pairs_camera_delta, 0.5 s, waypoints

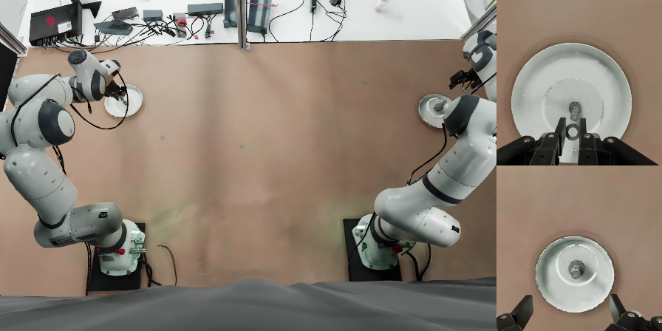R 919 -338 1301, 1 33 94, 100 -3 0, 87. L -606 -320 1411, 1 19 98, 100 -4 0, 18. Camera 1309, -1 -33 -95

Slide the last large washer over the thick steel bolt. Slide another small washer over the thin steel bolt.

R: position x=+0 y=+0 z=+1 rotation rx=-0.3 ry=+0.0 rz=+0.1 | L: position x=-2 y=-17 z=+2 rotation rx=+1.9 ry=+0.0 rz=+1.2 grip=-18
